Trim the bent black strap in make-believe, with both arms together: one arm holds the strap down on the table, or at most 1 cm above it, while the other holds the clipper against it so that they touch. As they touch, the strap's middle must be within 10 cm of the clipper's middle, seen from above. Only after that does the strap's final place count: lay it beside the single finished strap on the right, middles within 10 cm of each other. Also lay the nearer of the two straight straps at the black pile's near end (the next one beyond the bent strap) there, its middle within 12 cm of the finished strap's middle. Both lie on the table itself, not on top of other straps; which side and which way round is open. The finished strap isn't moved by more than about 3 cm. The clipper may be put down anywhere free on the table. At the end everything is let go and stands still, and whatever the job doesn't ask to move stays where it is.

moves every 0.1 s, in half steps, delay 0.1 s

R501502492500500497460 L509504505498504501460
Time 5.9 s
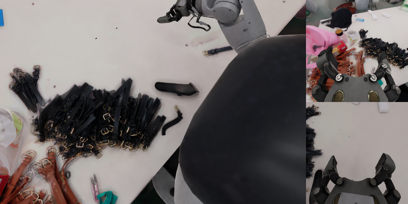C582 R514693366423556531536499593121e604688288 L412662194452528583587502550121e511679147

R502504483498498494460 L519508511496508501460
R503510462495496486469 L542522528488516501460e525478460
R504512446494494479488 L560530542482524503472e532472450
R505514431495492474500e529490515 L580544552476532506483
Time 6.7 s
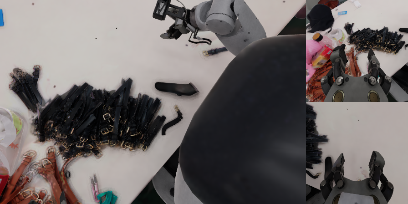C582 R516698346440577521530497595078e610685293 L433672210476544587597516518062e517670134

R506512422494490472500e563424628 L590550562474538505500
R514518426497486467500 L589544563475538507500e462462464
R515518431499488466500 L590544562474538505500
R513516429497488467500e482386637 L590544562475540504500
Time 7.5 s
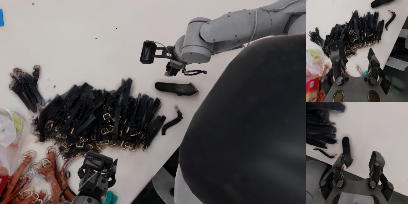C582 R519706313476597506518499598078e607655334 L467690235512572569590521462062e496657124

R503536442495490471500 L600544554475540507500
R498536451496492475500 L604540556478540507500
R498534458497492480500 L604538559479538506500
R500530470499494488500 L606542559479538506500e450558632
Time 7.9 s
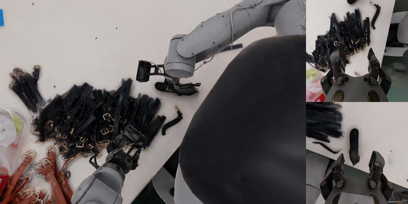C582 R521713302495600501512500599078e591648340 L486700244524584549576515437062e477659138

R500526474499496496500 L604548556479538506500e458546639
R499518483e479484506 L598560548476540506500
R501514489e480474510 L595566548476538506500
L579566543484528505500
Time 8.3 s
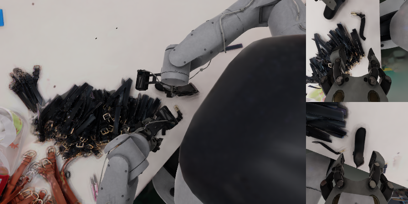C582 R521718297499600499511501599078e586647340 L506711255531591527556506417062e471669163

L561562534491516505500e497506575
L543552523496508501500e495498546
Re486476508 L531542517
Re485470509 L517528512
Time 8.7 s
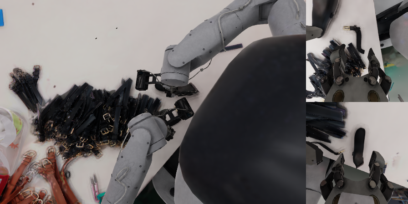C582 R521718297499600499510501599078e584645341 L517722261531593519547502412062e471671178

R499498506 L515516506e483486518
L507508502e477482513
L494504499
L496504498
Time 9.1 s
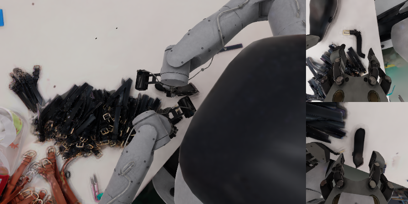C582 R521718297499600500510500599078e583642342 L520725263531593518546502411062e469670181

hold
hold
hold
hold
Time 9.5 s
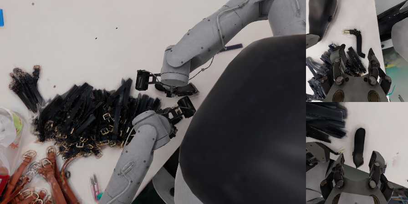C582 R521718297499600500510500599078e583641342 L520725263531593518547502411062e469670181

hold
hold
R501510502500502500489 L509510498500498500467
R504520502499502498489 L516520498500498500467
R508540501500504497493 L522534496499498498478e496498508
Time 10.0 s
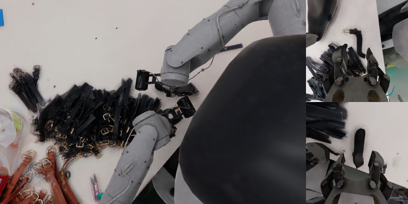C582 R521719298498600500511500599072e583642342 L520727263530593519547502412043e469670181

R508552501500506497500 L519542498499498498495e495496509
R507554499e494514495 L505540496
R504550499e494512495 L503532498
R504538499 L504518499
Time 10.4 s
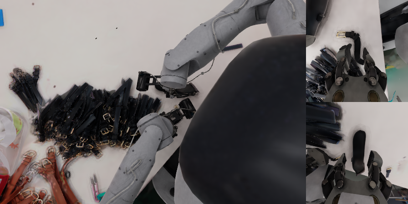C582 R521728298499600500514500599068e583645341 L522734262531593519549501413030e469670181

R503530498 L504510499
R502520499 L504504502e492492509
R502514499 L506500501e489490511
R500506500
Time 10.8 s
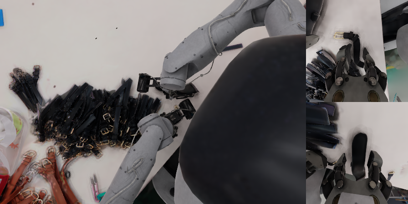C582 R521733298500600500514500599068e582646340 L523736262531593518549501413030e469670182

R503504500
hold
hold
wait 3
R501500502500500500460 L500498500500500500469
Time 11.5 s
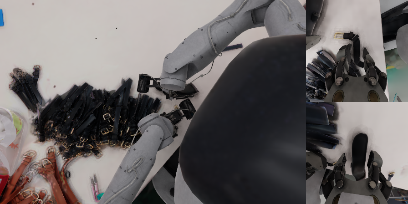C582 R522733298500600500513500599068e582647340 L523736262531593518548501413030e468669182

R500498500500500500460 L500498500500500500470
R500498500500500500460 L500500500500500500481
R500498500500500500460 L498500501500500500481
R500498500500500500460 L500500500500500500481
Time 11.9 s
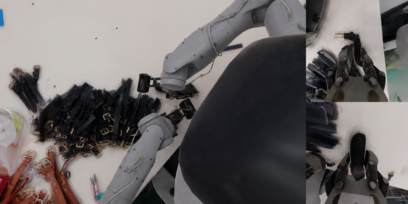C582 R522733298500600500513500599044e582647340 L523736262531593518548501412019e468669182

R500498500500500500460
R499490498 L504500502
R499480498 L507500502
R496466498495504506490 L518500507
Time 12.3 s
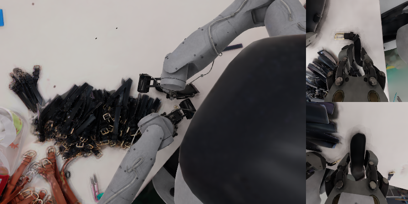C582 R522732297500600500513500599044e583646340 L523736262531593518548501412019e469669183

R495456496490508513490 L526502508498498501490
R494452495484514522490 L532502508
R497454490480518526490 L532502508500498500490
R501460484477520526490 L522502506e499496518
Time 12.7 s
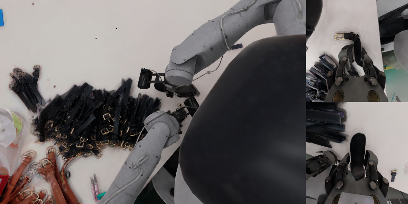C582 R521724296489599492519510598044e591644341 L528736264530594519549501413019e470671186

R500466477477520526490 L514502502e492492516
R500484467477520526490
R499498460477518526490
R503514468481514517490
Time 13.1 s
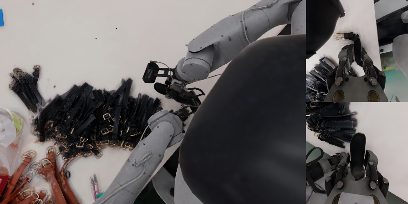C582 R519719290467592479528531591044e606644340 L530736265530594519550501413019e470670188

R506524478487510513490
R504522492492506506490 Le489490509
R506520498 Le487488510
R501514502
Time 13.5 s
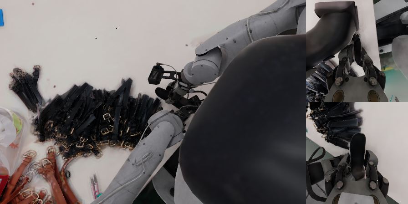C582 R520722287459587474530540586044e612645338 L530736265530593519550501413019e470670188

R499512498
R498510497
R498508497
R499506496
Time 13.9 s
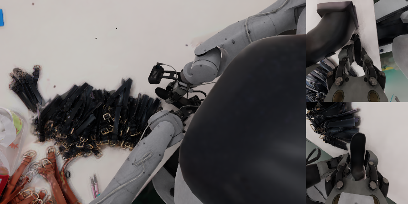C582 R520724287459587474531540586044e612645337 L530736265530594519550501413019e469669189

R501504494
R501504494
R502504496
R502502496
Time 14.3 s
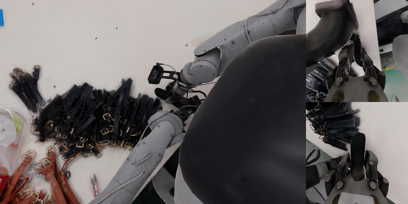C582 R520725287459587474531540586044e611646337 L530736265530594519550501413019e469669189

R502502496
hold
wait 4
R502490509502500499490 L500500500500500500517
R506480518 L500500500500500500517
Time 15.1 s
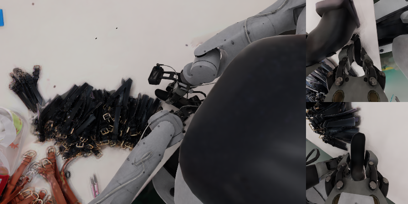C582 R520725287459587473531541586044e611646337 L530736265530593519550501413020e469669189

R513474546513498485490 L500500500500500500515
R518474569525496473490
R510474575528496471490 L499486498
R512482574528496471490 L496472495
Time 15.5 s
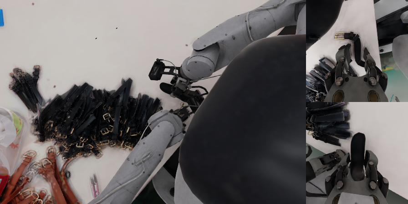C582 R526722295475595481534527590044e609643339 L530736265530594519550501413035e468668189

R511498573526494472490 L483440488e469472496
R514508570527494469490 L473418481e454458490
R510526558518498478490 L441416462504492499500
R503538546509498493490e490512497 L417424445506486495500
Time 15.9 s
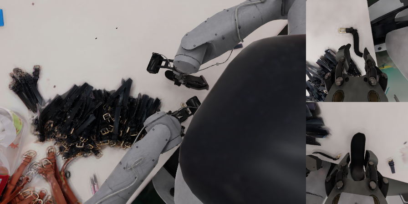C582 R530723307497600497534503594044e600641342 L526723261531593519551501414035e463663185

R504542532e505518494 L395448429505482494500
R505540519 L388464427506482495500
R500526513 L383476421505480496500
R497514510 L388476420505480494500
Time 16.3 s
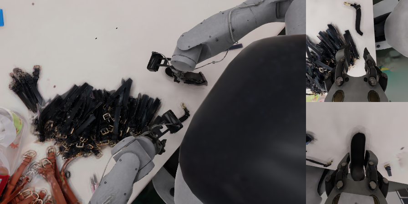C582 R532731312500600500533500595044e599644341 L506713248533591527561502420035e455649161

R498504507 L386476421504480495500
R496500505 L385476420504480495500
R496498505 L386476421505480496500
R496498505 L381480418503480498500
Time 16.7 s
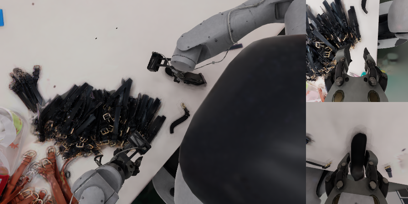C582 R532733312500600500533500594044e599644341 L485708233534587536570502429035e459630137

R496498505 L402484432502484496500
R496498505 L421488447500486497500
R496498505 L454492467499492498500
R498498504 L471496479500494500500
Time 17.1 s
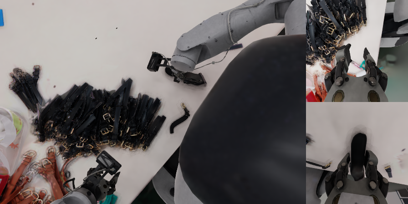C582 R532733313499600500533500594044e599644341 L468704221532586541577501436035e466617126

R498498504 L489498493
R498498504 L495502494
R498498504 L500502497
L500502497
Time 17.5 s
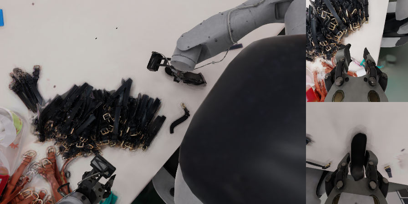C582 R531732313499600500533500594044e599644341 L465704219531585542578502438035e467615125

L500502497
L500502497
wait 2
R500500500500500500521
R500500500500500500521
R500500500500500500518
hold
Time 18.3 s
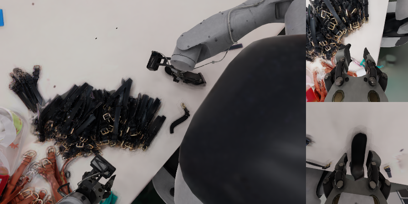C582 R531732313499600500533500594061e599644341 L465704219531585542578502438035e467615125

hold
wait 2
R502486499
R502472499
R499440488
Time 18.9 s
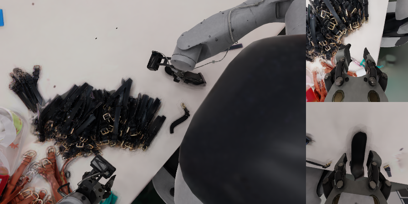C582 R532731313499600500533500594063e599643341 L465704219531585542578501438035e467615125

R497414477
R494426446500480503500
R493452422500460503500
R497480401500450500500
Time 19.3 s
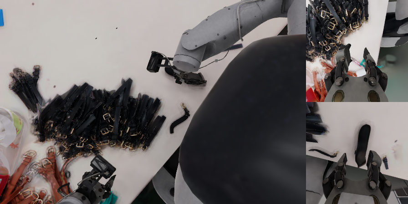C582 R531718306499600501526500597063e598640342 L465704219531585542578501438035e467615125

R496492397500448500500
R498500393499446498500
R498500393497446500500e398498493
R499510394498446501500e392496485
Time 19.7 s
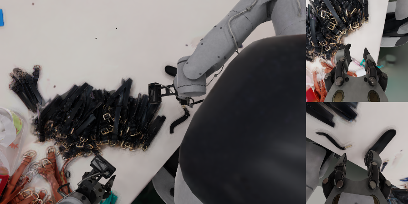C582 R531716287499600500491500600063e584642342 L465704219531585542578501438035e467615125

R498520403501446502500
R500532419500452500500
R501540436499460498500
R505540454499472498500e442502474
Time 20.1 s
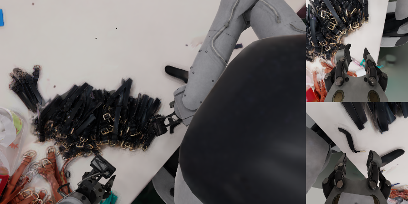C582 R530721270498600500458499591063e566643338 L465704219531585542578501438035e467615125

R504536466499480498500e448494479
R501524484502490499500
R501516489
R501508492
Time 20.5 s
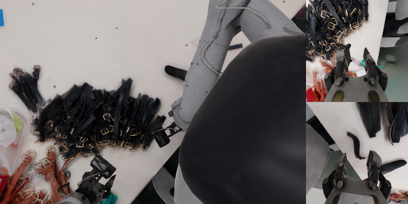C582 R530726265499600500448500585063e559643334 L465704219531585542578501438035e467615125

R504504495
R502502496
R502500496
R502500496
R502502496
R503502498
hold
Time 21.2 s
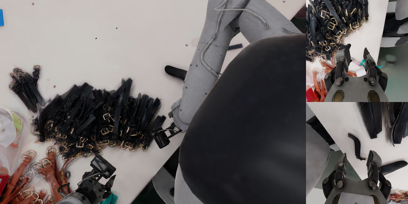C582 R530727264499600500448500585063e558644334 L465704219531585542578501438035e467615125

hold
hold
R499508498500498500471
R496514498500498500471
R496524498500500500480
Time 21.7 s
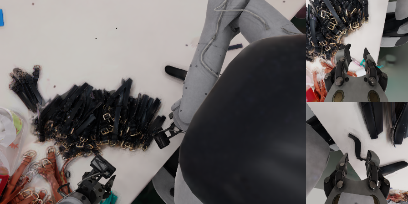C582 R530728264499600499447500585046e558644333 L465704219531585542578501438035e467615125

R496530498
R500528500e489504493
R500522500e491500495
R500512503
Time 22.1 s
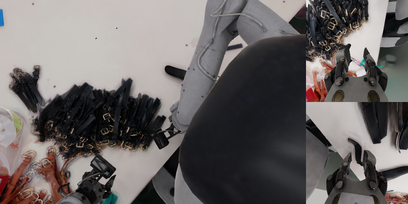C582 R529733263499600499447501585034e557646332 L465704219531585542578501438035e467615125

R498506501
R500506500
R500508500
R500506500
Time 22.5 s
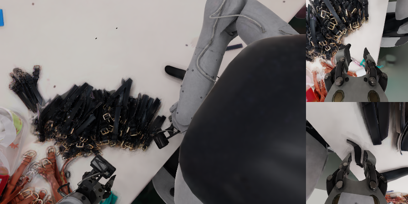C582 R529735264499600499447500585034e556646332 L465704219531585542578501438035e467615125

R500504500
R498504501
R500504503
R500504503
R500504503
R500504503
R500504503
R500502503500500500467
R500498503500500500467
R500498503503502500479
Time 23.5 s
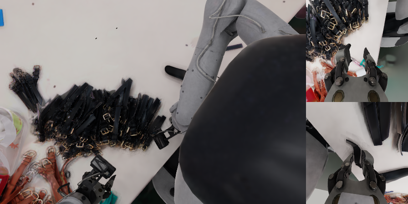C582 R529735263499600499447501585020e556646332 L465704219531585542578501438035e467615125

R500498503503500500481
R498498501500498500481
R498498501500500500481
hold
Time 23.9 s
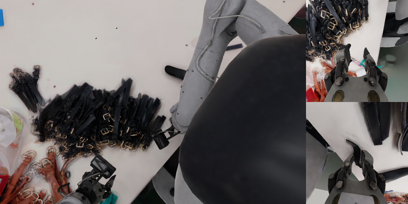C582 R530735263499600500447500585019e556646332 L465704219531585542578501438035e467615125

hold
R500486503
R501472504
R503442518500504500490
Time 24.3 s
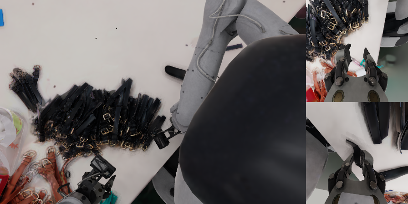C582 R530733264500600500447500585019e557645333 L465704219531585542578501438035e467615125

R508418529500508500490
R517416565500520503490
R531426595500530503490
R543456621501538502490
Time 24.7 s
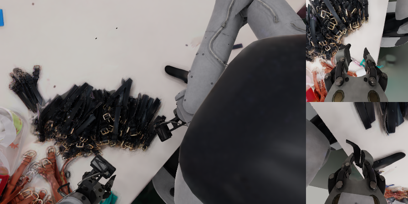C582 R533719272500600499454501589019e566636339 L465704219531585542578501438035e467615125

R545480630501538502490e668448534
R554496632502540499490e675458511
R559500632502540499490
R567502623501540502490
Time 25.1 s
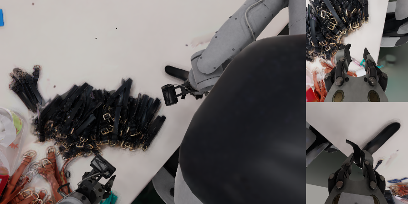C582 R543715296500600499477501597019e598627344 L465704219531585542578501438035e467615125

R573504618501540502490
R589508598502540499490
R600512587502542499490
R608532555500536500490
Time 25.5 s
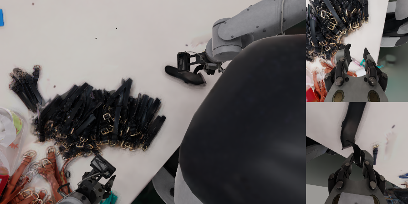C582 R558716317499600500501500600019e627624335 L465704219531585542578501438035e467615125

R611550536500532500490
R595564508498518497490
R571570501499508496490e511484489
R540560499e488490514
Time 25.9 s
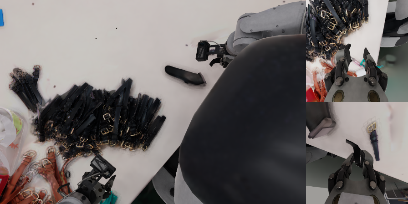C582 R575725323498600501517500598019e643622322 L465704219531585542578501438035e467615125

R524548502
R510530503
R507520499
R503510500
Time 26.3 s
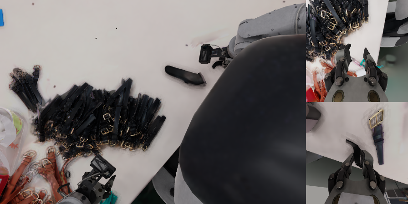C582 R579733324499600500518500598019e641622325 L465704219531585542578501438035e467615125

R502504499
R503502498
R503502498
R503502498
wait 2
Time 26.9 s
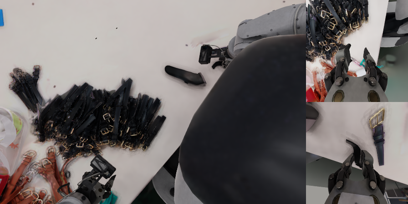C582 R579734324499600500518500598019e640622325 L465704219531585542578501438035e467615125

hold
R500500500500500500515
R500500500500500500515
R500500500500500500513
hold
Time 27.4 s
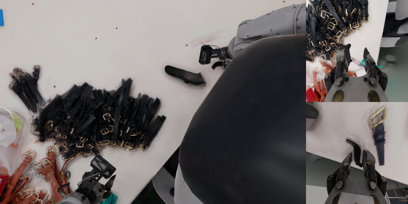C582 R580734324499600500518500598031e640622325 L465704219531585542578501438035e467615125

hold
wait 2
R500486500
R500472500
R482438503
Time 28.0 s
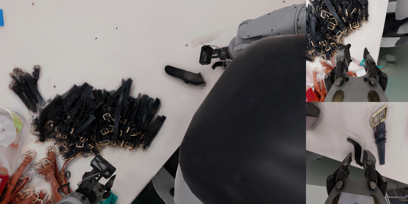C582 R580733323500600499517501598032e641622325 L465704219531585542578501438035e467615125

R468414504
R425420492500482510500
R394438478497464515500
R376466464495456516500
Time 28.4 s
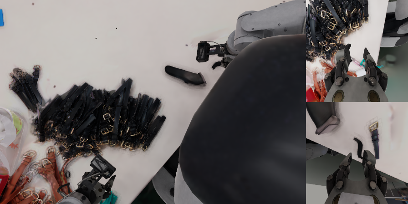C582 R571719321498600498510502599032e641622324 L465704219531585542578501438035e467615125

R371486461497456515500
R380496446495454514500
R387496436495454514500
R406496418495454514500
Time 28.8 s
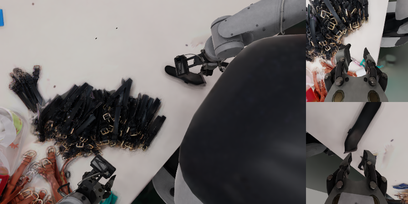C582 R548716312489599492479505598032e624625337 L465704219531585542578501438035e467615125

R419498408495454514500e406536532
R435498393494454512500e412546520
R445500383494456512500
R452500375494454512500
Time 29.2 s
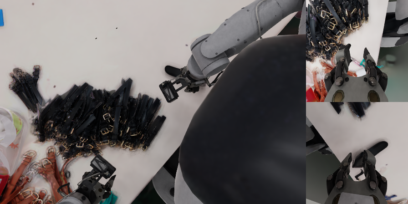C582 R532716294484598486450504587032e604632343 L465704219531585542578501438035e467615125

R452498373493454513500
R453504374493454513500
R453510380494454512500e393556476
R457524402495462509500e413556469
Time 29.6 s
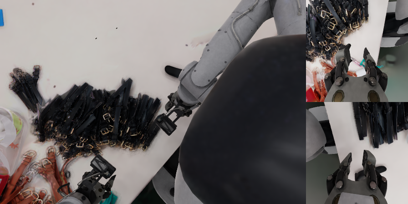C582 R523717270481595476425502567032e584639343 L465704219531585542578501438035e467615125

R460532422495472506500
R471540452498486504500
R478542469
R491532485
